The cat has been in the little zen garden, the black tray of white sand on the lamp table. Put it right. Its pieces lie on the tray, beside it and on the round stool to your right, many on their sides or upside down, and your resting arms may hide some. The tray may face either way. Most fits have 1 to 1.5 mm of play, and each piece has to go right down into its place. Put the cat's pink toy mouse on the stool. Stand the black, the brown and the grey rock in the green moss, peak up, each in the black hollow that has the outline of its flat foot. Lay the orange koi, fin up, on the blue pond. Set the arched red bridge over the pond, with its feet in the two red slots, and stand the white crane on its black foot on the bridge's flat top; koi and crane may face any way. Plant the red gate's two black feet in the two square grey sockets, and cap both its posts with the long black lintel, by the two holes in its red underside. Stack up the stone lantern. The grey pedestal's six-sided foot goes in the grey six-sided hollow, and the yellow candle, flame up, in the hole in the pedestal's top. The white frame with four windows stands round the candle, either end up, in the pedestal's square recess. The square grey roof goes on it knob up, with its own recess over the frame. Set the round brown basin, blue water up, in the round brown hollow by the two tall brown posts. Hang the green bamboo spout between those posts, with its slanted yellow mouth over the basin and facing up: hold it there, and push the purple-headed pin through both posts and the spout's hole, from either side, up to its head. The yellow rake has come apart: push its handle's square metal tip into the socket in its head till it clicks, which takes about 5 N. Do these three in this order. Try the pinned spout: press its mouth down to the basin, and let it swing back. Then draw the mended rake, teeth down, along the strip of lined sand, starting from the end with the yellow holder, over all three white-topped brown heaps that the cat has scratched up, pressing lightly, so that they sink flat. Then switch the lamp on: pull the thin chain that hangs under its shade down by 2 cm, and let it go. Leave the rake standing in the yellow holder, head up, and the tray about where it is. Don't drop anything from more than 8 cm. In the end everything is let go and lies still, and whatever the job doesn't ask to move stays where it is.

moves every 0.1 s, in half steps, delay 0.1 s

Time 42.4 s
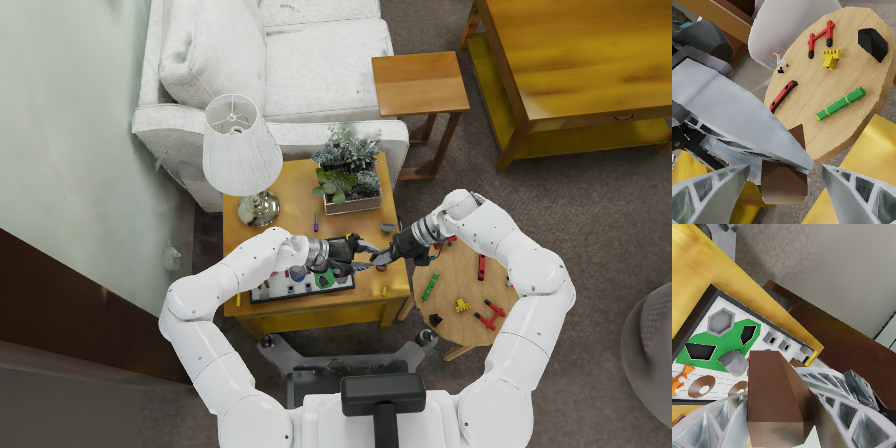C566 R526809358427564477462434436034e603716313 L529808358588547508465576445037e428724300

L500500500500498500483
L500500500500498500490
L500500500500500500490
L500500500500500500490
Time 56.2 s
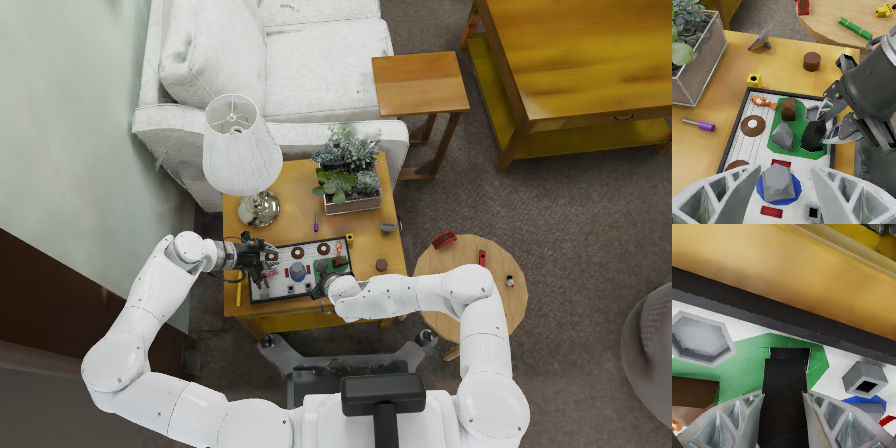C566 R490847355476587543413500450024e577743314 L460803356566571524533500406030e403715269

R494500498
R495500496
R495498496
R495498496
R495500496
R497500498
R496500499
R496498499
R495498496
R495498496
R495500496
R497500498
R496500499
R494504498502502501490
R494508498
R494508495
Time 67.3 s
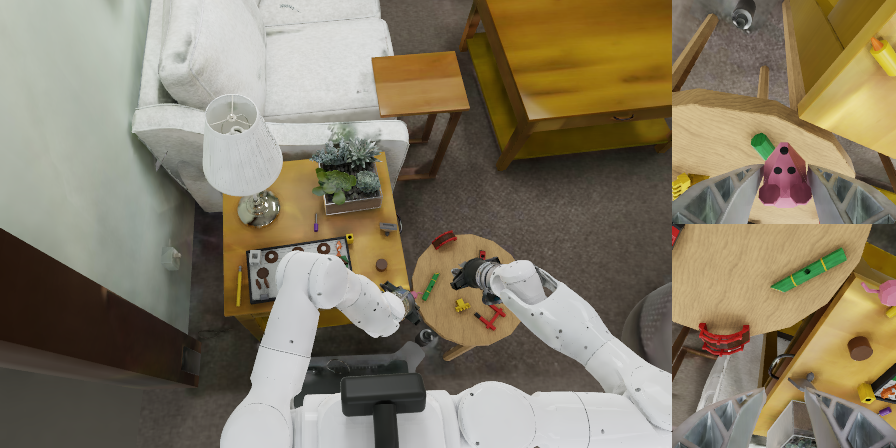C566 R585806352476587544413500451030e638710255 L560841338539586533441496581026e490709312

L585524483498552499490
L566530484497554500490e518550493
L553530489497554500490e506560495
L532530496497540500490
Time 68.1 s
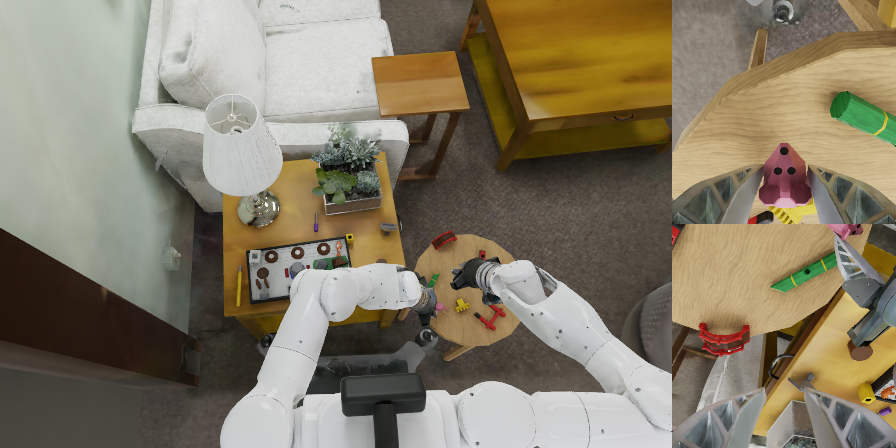C566 R585806352476587544413500451030e638710255 L579851333550586503497498600026e495726309

L501518496
L500516497
L500514497e487526498
L501508496e486520499
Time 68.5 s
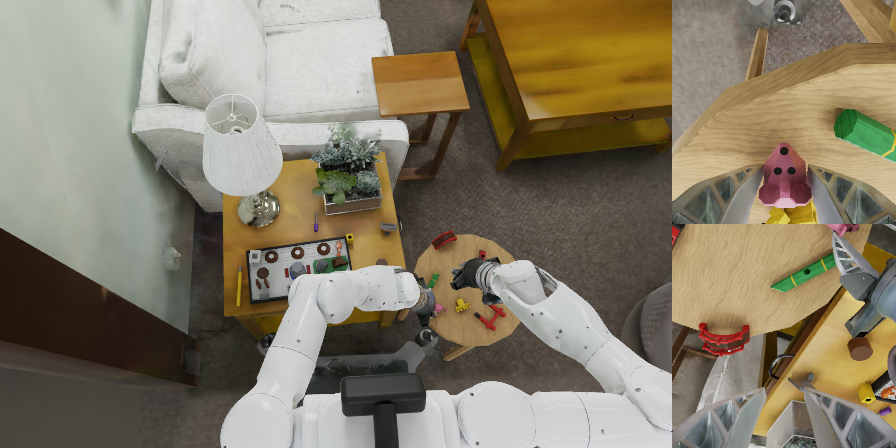C566 R585806352476587544413500451030e638710255 L579854333550586503497499600026e494730309

hold
hold
hold
hold
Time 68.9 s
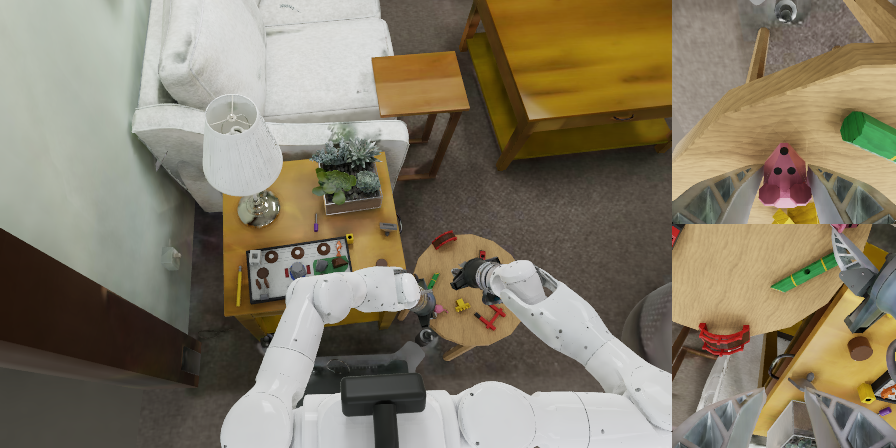C566 R585806352476587544413500451030e638710255 L580855333551586502497499600026e492732308

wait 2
L500504500
L498508499
L498510499
L500508497
L501506498499500502514e491516498
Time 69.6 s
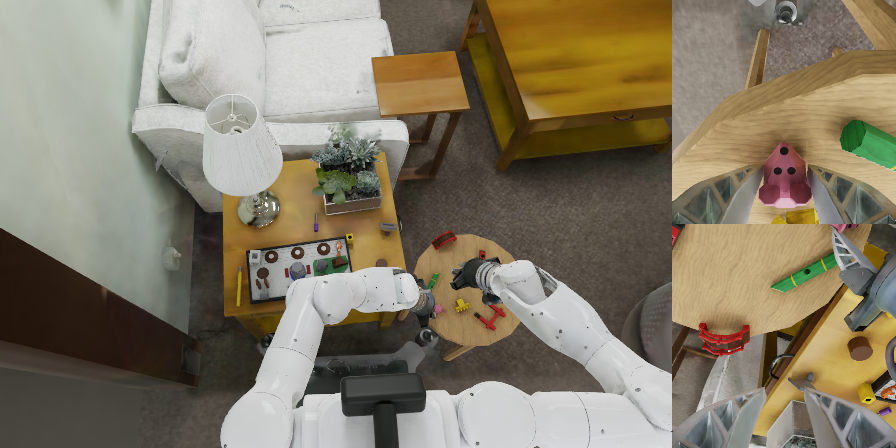C566 R585806352476587544413500451030e638710255 L579856333551586502496500600026e492733308

L500504497500500503507e491514498
hold
hold
hold
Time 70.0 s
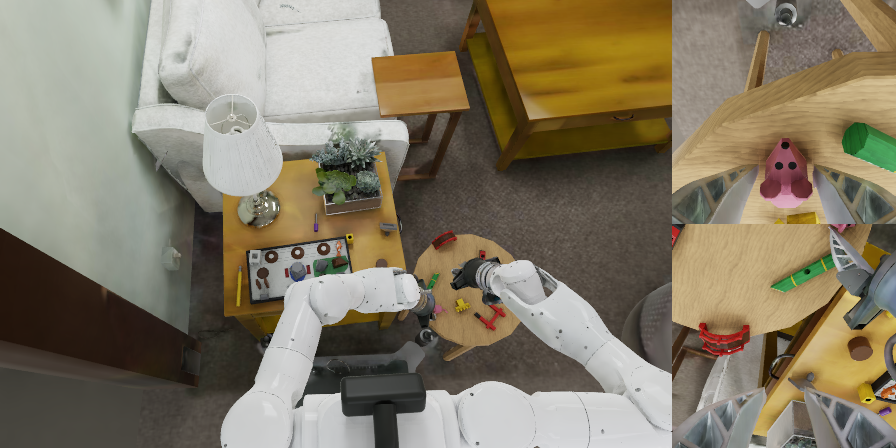C566 R585806352476587544413500451030e638710255 L579856333550587502496499600033e491735308

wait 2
L494492501
L490482500
L483468503
L479458502
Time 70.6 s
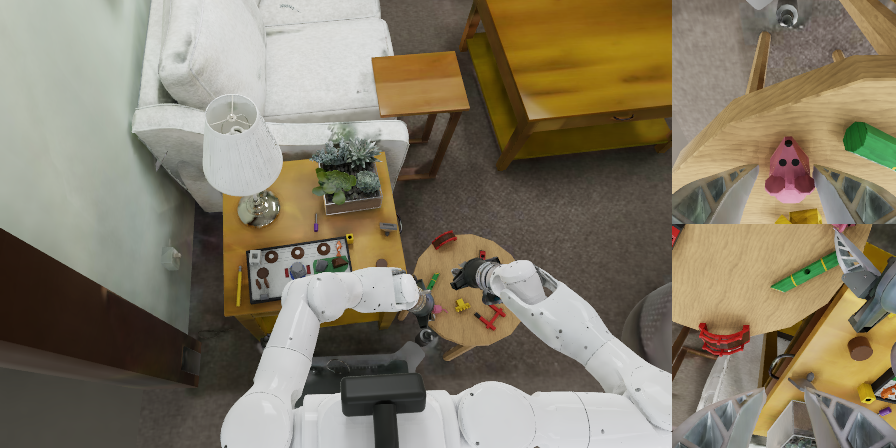C566 R585806352476587544413500451030e638710255 L578854332550587502496500600033e489733309

L457468511500492500500e446474520
L441480519499486502500e435484517
L412486525495470504500
L394480529492458504500
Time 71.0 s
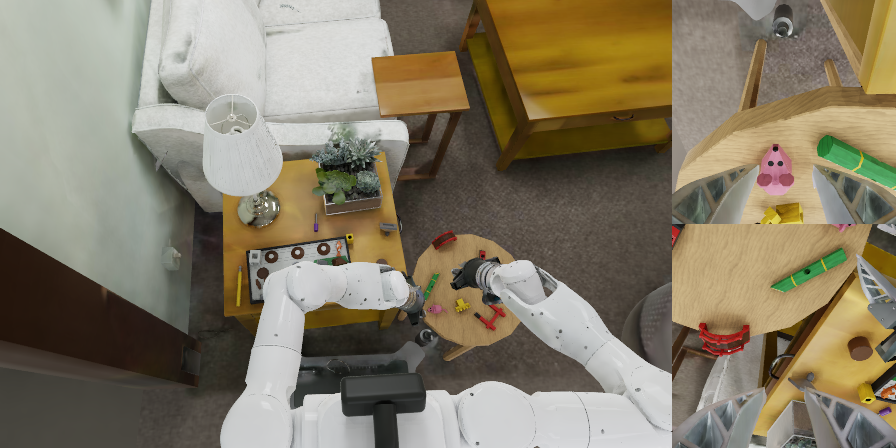C566 R585806352476587544413500451030e638710255 L568849335548587506488500599033e478728313

L378480532494454505506
L378478535494452505506
L379478530492452507507
L379478533494452505500
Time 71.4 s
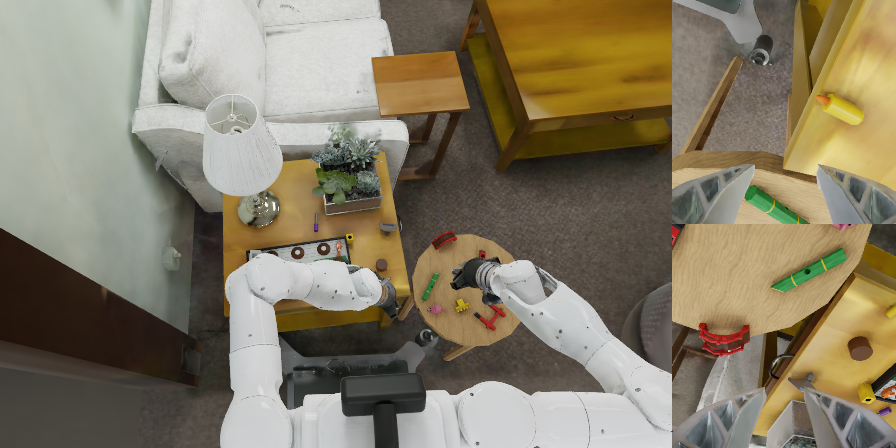C566 R585806352476587544413500451030e638710255 L544846341541590517456504590038e459723313

L379478533494454505505e408488477
L379480533494452505500e410492471
L382478532494452505505
L379480530494452505500
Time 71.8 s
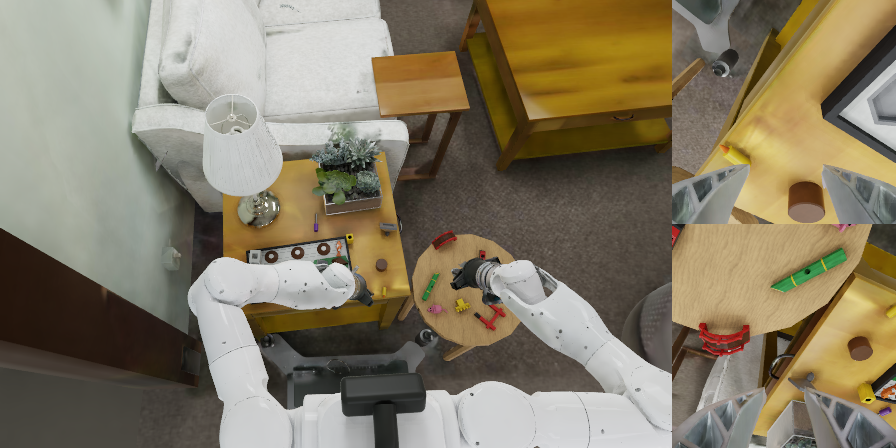C566 R585806352476587544413500451030e638710255 L522843347531592524431504572044e444720310

L378478537495452506500
L380478536494452505500
L381478534494452505500e443494463
L378478537495452506500e448500462
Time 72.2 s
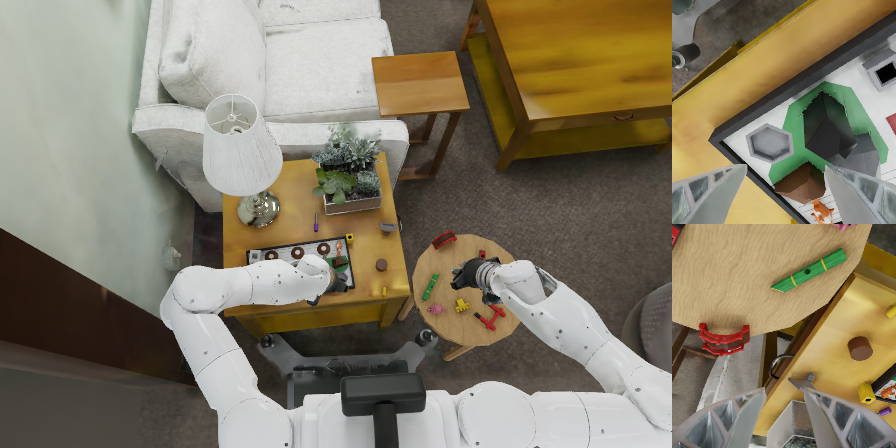C566 R585806352476587544413500451030e638710255 L494839354516595527408504540047e430717303

L396482530496452505500
L408486527495452506500
L433490520496466505500
L450490521499478502500
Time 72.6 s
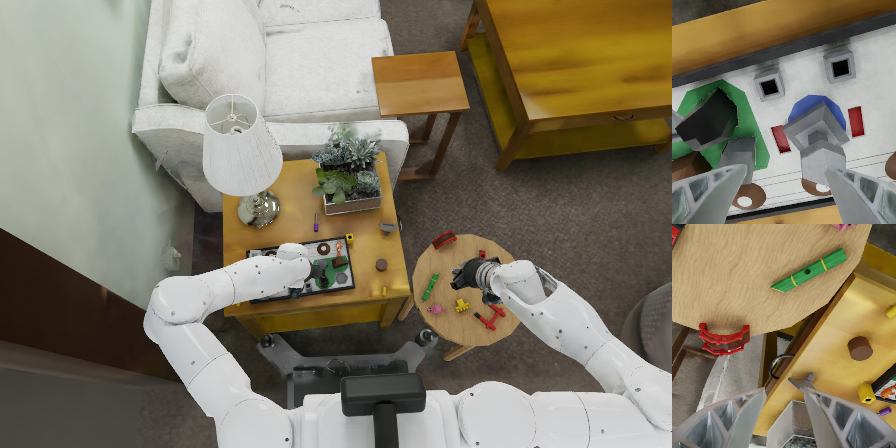C566 R585806352476587544413500451030e638710255 L474836359502596526400500509047e423717298

L475494511500488500500
L490496507
L500498503
hold
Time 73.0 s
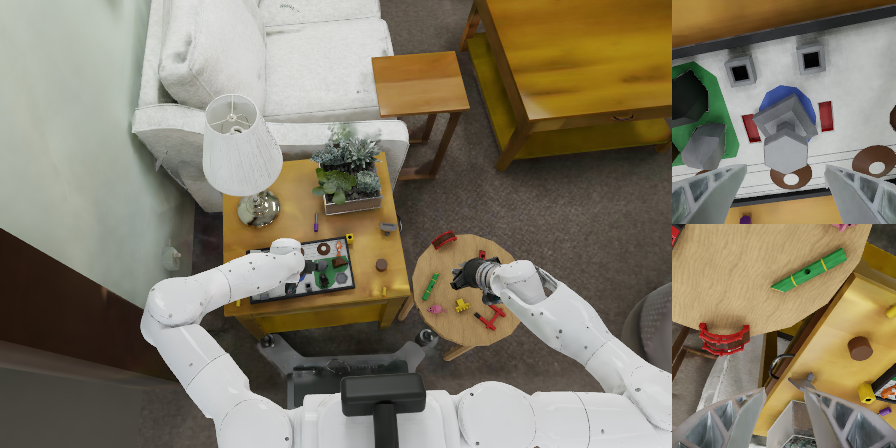C566 R585806352476587544413500451030e638710255 L469835360500597526400500501047e423717297

hold
L500520507
L499540512
L501548508
L501546506
L500532503
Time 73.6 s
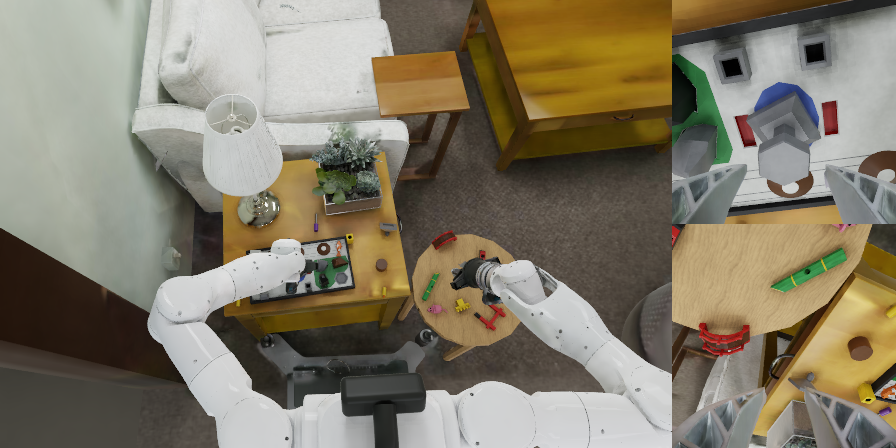C566 R585806353476587544413500451030e638710255 L469841363500596527400500501047e425720299

L500522500
L503512500
L503506500
L503502500501500498474
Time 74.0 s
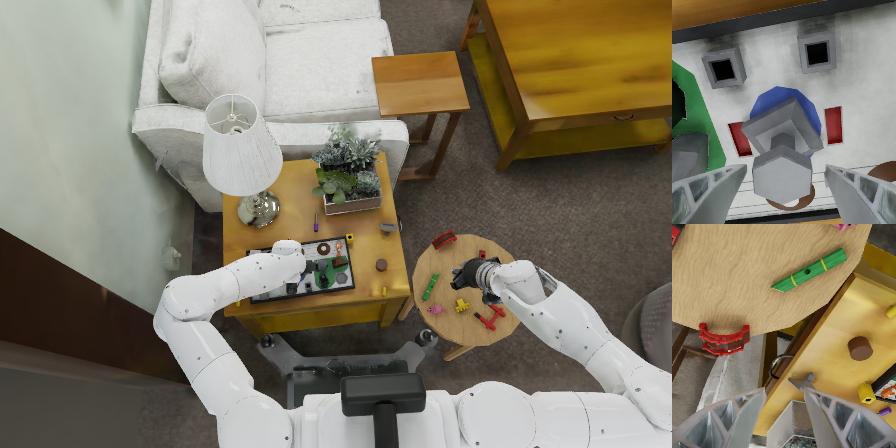C566 R585806353476587544413500451030e638710255 L469845364500596526400500501047e426722300

L501502498501500498474
L501504496500500500485
L501504496499500502490
L501504496499502502490
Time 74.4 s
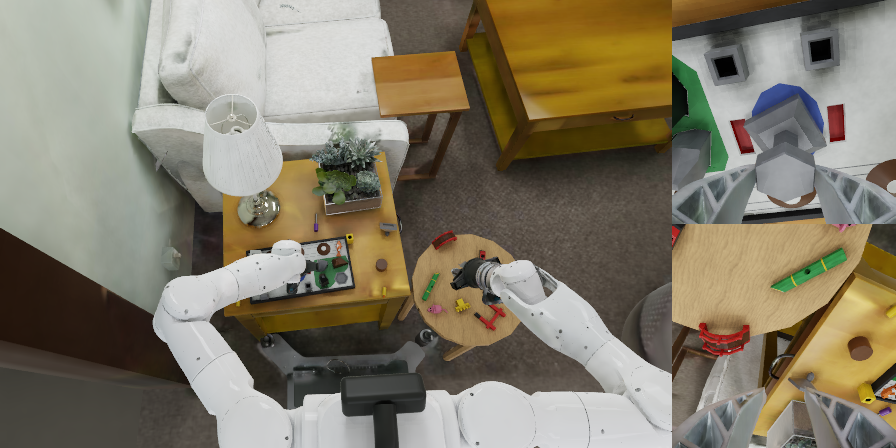C566 R585806353476587544413500451030e638710255 L469844364500596527400500500031e426722300

L501504496498502499490
L501496496
L498488496
L498468499
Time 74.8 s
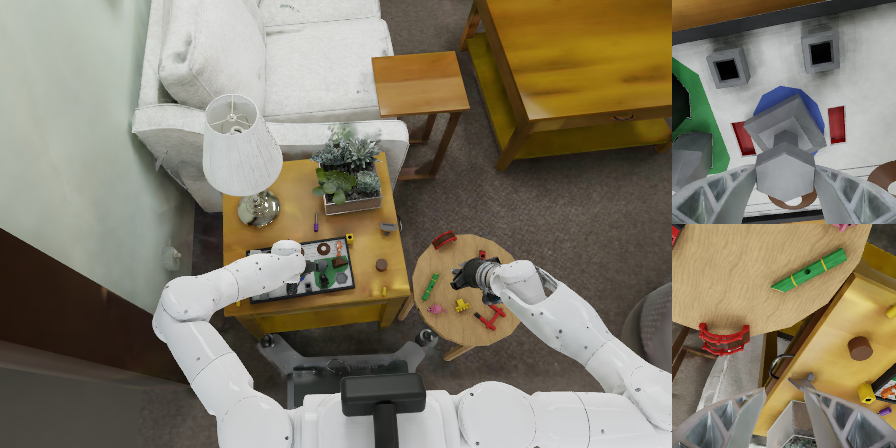C566 R585806353476587544413500451030e638710255 L469844363501596527400501501031e426721299

L499452502
L502464504
L502484504
hold
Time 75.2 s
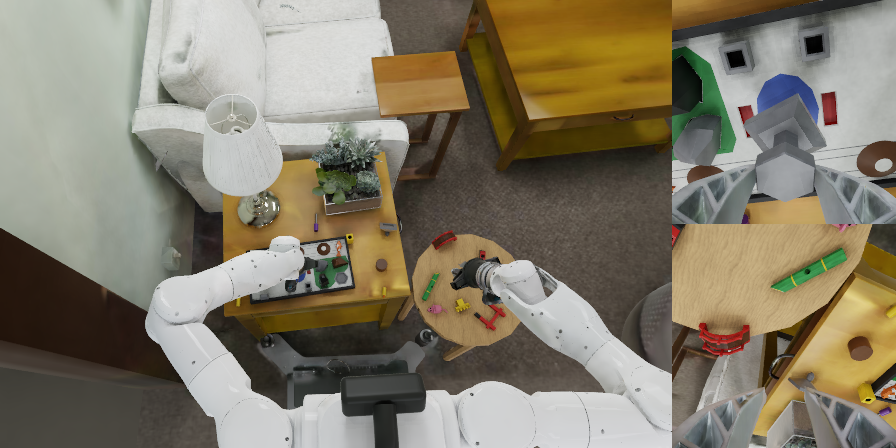C566 R585806353476587544413500451030e638710255 L469838363501596527400501501031e424718298

hold
hold
R482496504495502514500 L512490501505502489490
R466494510490504527500 L525480503509504477490
R446488520485506541505 L538466506516504462490
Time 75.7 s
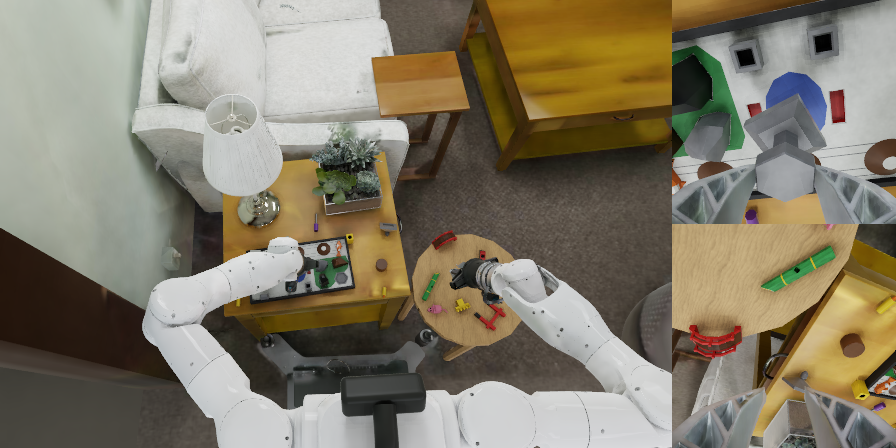C566 R583806352470586541413493452030e638710256 L471836363506596529400506502031e422718296

R432488525482506551505 L547454507520506453490
R422486529481506553509 L552448503519506450490
R418492524477506552507 L558448503518506451490
R409492523478504553510 L561446505521506451490
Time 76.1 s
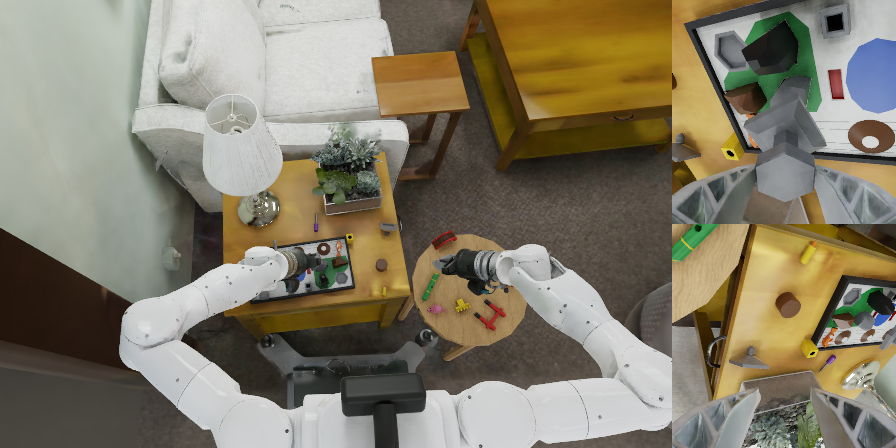C566 R569802357442574533420455460039e637711265 L482826365539583540408538510031e412718286

R411496524478504553507 L561446505521506451490
R410498518477504552509 L559448501518508451490
R410500518477504552506 L558450503518508451490e496540485
R415502515477504552509 L555452506518506451490e505548494
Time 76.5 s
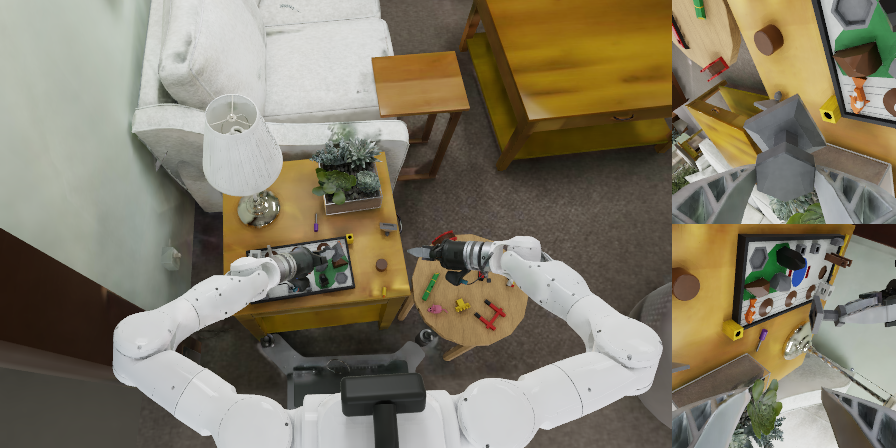C566 R552797363418550527444422472051e632715280 L496813367567556548428566524031e410722281

R422504512477504552507e457564558 L556454504518506451490
R431504509477506552500e455574548 L556460501518508451490
R440510503475506554500 L553464499518508451490
R455516497478504543500 L543476499518508451490
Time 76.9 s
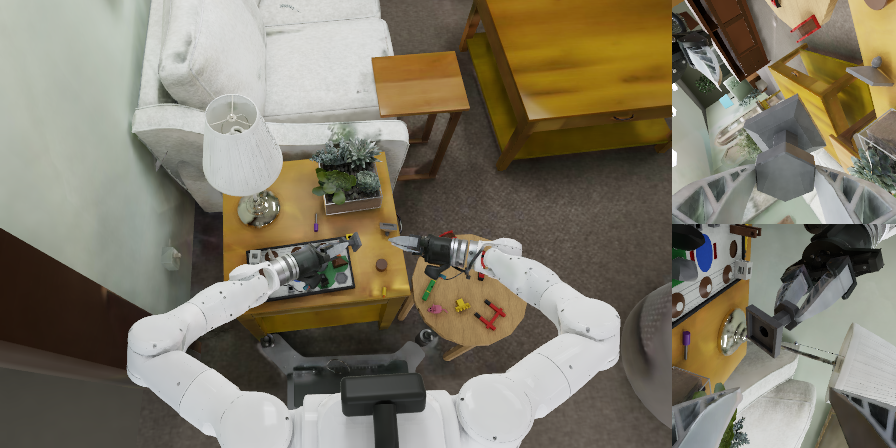C566 R538794368405518526477404487059e624726291 L507801369584521550457582538031e413732282

R461512499483502537500 L538480498518508451490
R477510498490500520500 L529492501514506461490
R485512497496500505500 L523496499511504468490
R494502498 L513502499506502485490
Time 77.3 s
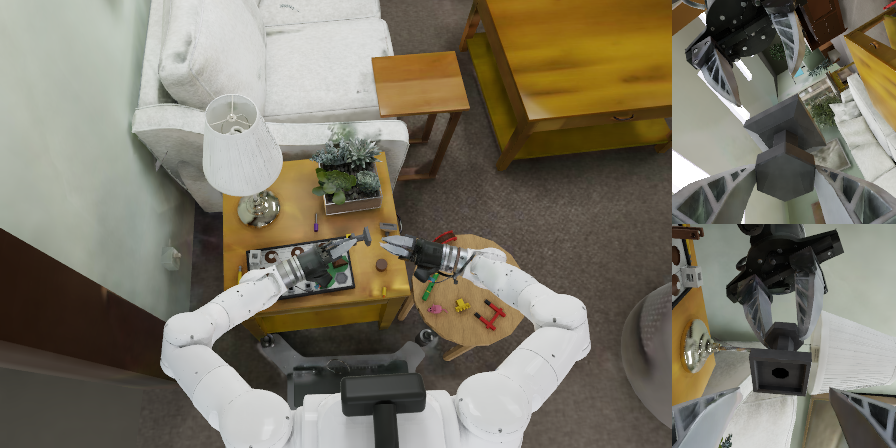C566 R533795368404501527497400496059e617735295 L514795369588487546486585550031e423745287

L508508499
hold
L504500498
L504500498
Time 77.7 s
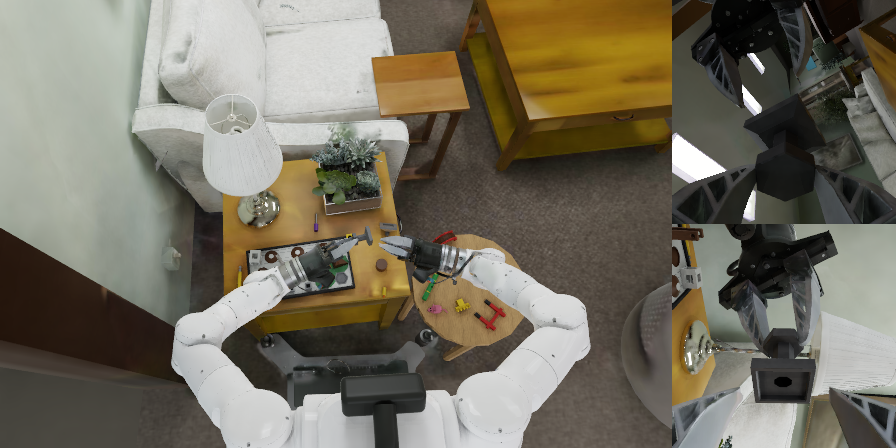C566 R532796368404501527498400496059e617735295 L515796369587483545490585551031e427749287

L504500498
L504500498
L504500498
L504500498
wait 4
R480502507
R458502514
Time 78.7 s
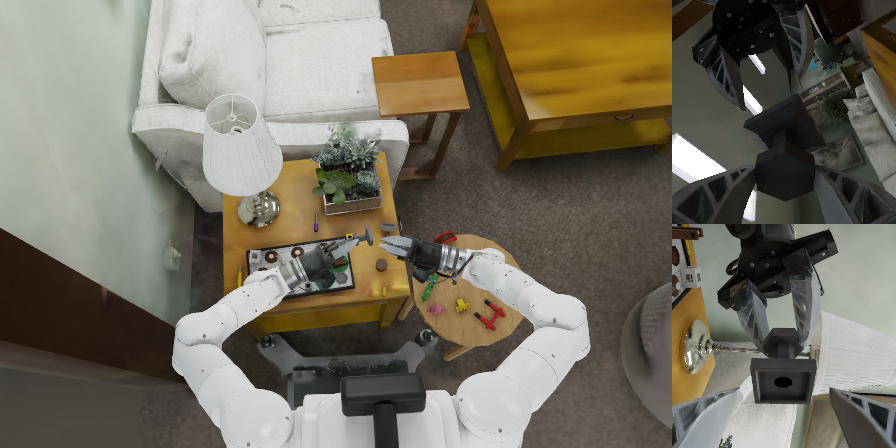C566 R532796368404501527497400496059e617736295 L515796369588483545490585552031e427749287

R449498512
R454498508
R468498506
R476498505
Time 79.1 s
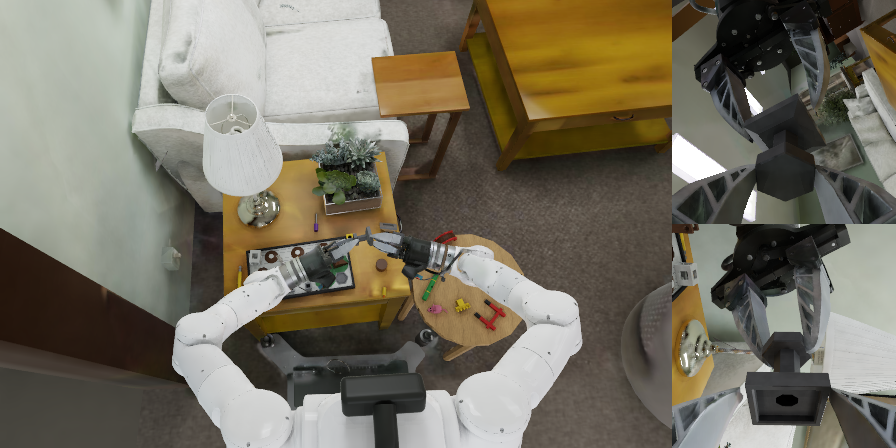C566 R525796370404501528497400496059e614737297 L515796369588483545490585552031e427749287

R488498503
R494498501
R497498500499500502474
R497498500499500502474
